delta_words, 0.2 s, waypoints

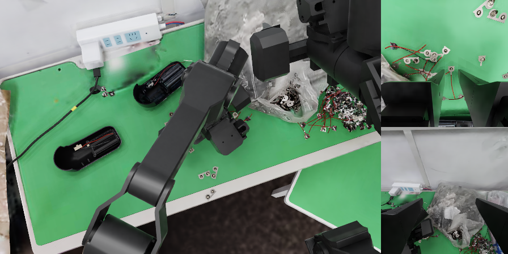R 151 471 277, -25 62 75, 95 0 31, 86. L 26 746 192, 0 100 0, -79 0 -61, 21. Camera 767, 0 97 25, 100 0 0

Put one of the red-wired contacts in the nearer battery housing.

R right 0 L down 3 tipaway 0 close 1
